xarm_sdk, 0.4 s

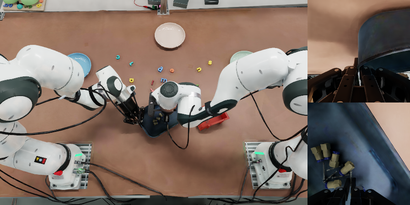R 233 0 15, 0 -1 -100, 100 -9 0, 8. L 163 140 59, -60 -45 -66, 49 -86 14, 5. Camera -50 57 1034, 33 1 -94, -1 -100 -2
right.set_servo_cartesian([233.0, -0.4, 15.2, 179.9, 0.5, 84.9])
right.set_gripper_position(81)
left.set_servo_cartesian([163.3, 139.5, 58.9, 167.8, 47.4, 20.9])
left.set_gripper_position(49)

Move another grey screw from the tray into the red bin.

right.set_servo_cartesian([231.5, -1.2, 25.2, 180.4, 0.4, 84.9])
right.set_gripper_position(0)
left.set_servo_cartesian([163.6, 139.4, 58.8, 167.8, 47.4, 20.9])
left.set_gripper_position(1)
